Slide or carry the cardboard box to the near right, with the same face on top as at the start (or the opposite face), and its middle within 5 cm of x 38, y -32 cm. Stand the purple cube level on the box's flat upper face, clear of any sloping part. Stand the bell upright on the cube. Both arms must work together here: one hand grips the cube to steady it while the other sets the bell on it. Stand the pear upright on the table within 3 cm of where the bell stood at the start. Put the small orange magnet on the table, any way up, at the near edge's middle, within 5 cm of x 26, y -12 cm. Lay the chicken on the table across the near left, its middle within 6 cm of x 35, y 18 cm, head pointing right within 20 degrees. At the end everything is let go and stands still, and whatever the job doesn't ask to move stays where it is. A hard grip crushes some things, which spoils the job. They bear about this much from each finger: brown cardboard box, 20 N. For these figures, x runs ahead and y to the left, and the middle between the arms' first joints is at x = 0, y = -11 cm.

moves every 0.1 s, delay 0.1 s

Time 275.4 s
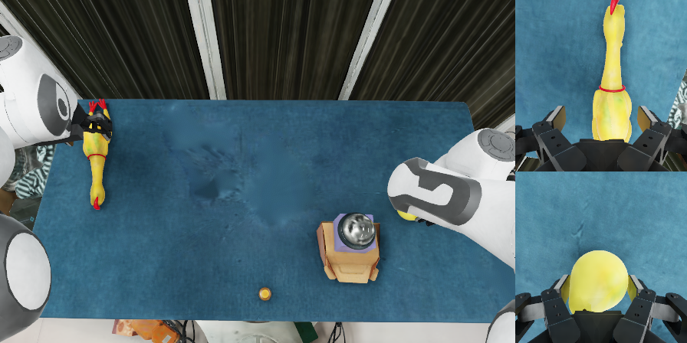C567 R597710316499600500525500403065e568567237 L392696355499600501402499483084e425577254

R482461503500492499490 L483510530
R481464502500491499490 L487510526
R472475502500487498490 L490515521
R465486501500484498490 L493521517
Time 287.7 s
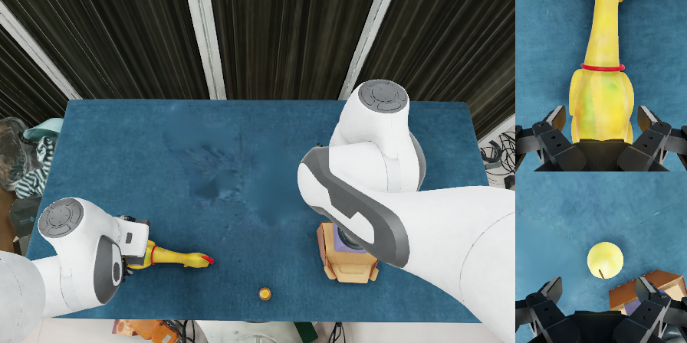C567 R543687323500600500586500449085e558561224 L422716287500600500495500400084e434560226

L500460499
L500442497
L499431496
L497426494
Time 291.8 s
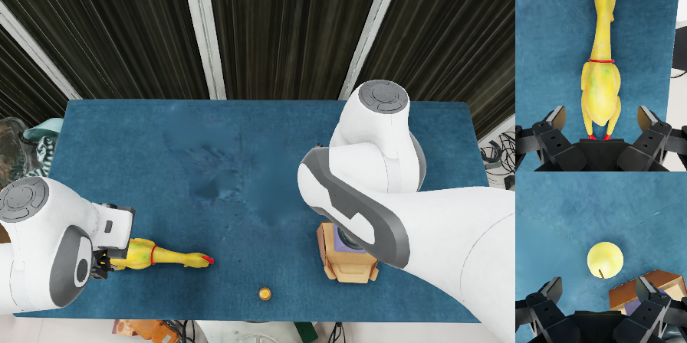C567 R543687323500600500586500449085e558561224 L421692286500600499495499400084e433556196

hold
hold
hold
hold
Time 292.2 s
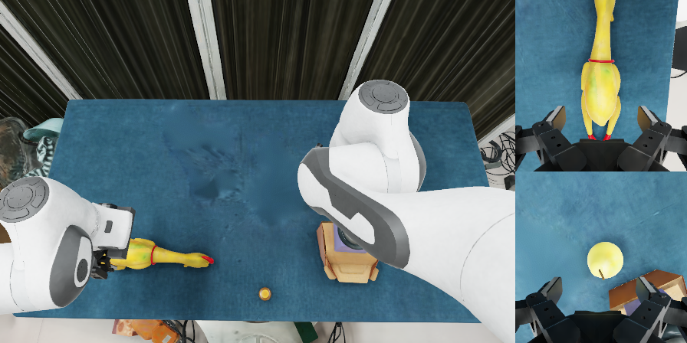C567 R543687323500600500586500449085e558561224 L421692286500600499495499400084e433556196

done
